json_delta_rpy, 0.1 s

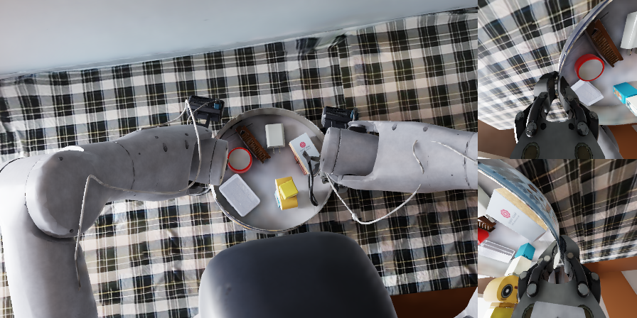R 329 -179 74, -1 -1 -100, -27 -96 1, 4. L 392 70 72, 16 -5 -99, -27 -96 1, 4. Camera 175 31 1277, 18 -2 -98, -11 -99 0

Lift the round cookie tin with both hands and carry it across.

{"right": {"position": {"x": -2.0, "y": 4.0, "z": -3.3}, "rotation": {"roll": 0.2, "pitch": 0.3, "yaw": -1.5}, "grip": 0.00}, "left": {"position": {"x": 4.4, "y": 1.8, "z": -2.3}, "rotation": {"roll": -0.3, "pitch": -0.1, "yaw": -1.3}, "grip": 0.00}}
